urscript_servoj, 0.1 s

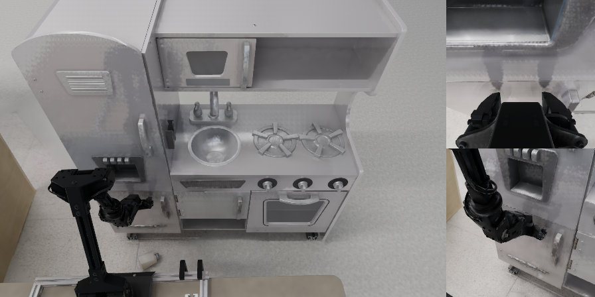R joints 2 25 56 4 -40 -1, 310 1 -114, 76 -3 -65, -4 -100 0, 56. Camera -205 -245 728, 65 -2 -76, -2 -100 0
servoj([0.0317, 0.4308, 0.9806, 0.0763, -0.7009, -0.0110])
rq_move(0)

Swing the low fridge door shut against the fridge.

servoj([0.0366, 0.3768, 1.0600, 0.0753, -0.7258, -0.0128])
